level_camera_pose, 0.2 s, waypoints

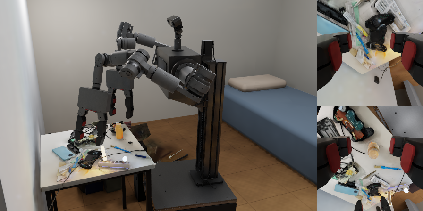R -244 718 1799, -1 100 -8, 89 -3 -45, 106. L -382 750 1498, -15 97 -20, 92 7 -39, 106. Base. Camera 861, 0 34 94, 100 0 0
R439680700499600492589497455106 L404688625485597480592507461106 B500500500

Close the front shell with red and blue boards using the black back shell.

R439679701499600492589497455106 L404689624484596478592507462106
